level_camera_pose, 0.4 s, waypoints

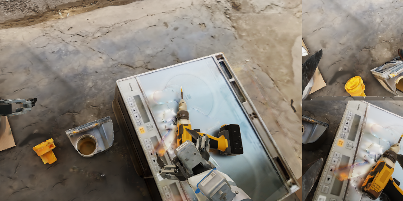R 163 536 104, -25 72 65, 74 -29 60, 101. L -260 590 216, 13 82 56, 99 -14 -3, 101. Camera 863, 18 91 37, 98 -20 0
R541634276475572565574471560101 L435647304513582556599486497101

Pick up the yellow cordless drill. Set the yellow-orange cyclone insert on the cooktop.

R553642278489588546542462583101 L438669290504594534595486528101
